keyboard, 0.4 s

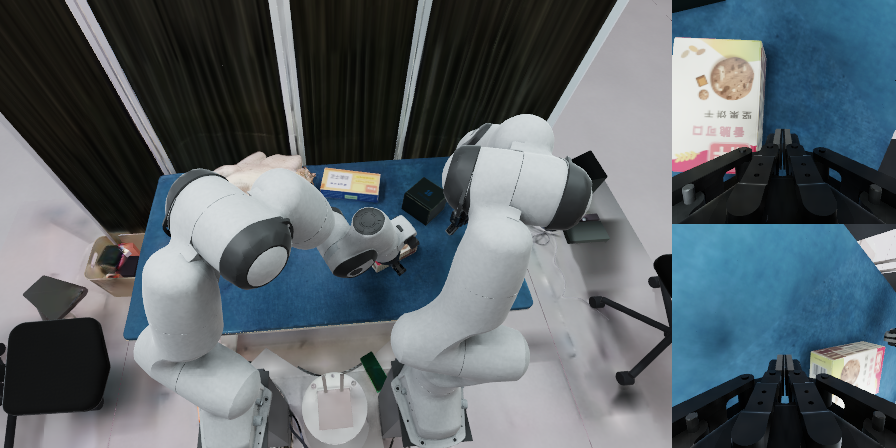R 346 1021 642, -45 85 -28, -72 -53 -44, 1. L 159 1025 528, 29 94 17, 53 -1 -85, 1. Camera 1105, -1 84 54, 100 1 0

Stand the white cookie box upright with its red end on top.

R> a38 r6 s1 i2 e1 l3 x1 L> a39 r6 w8 k1 e1 j2 x1
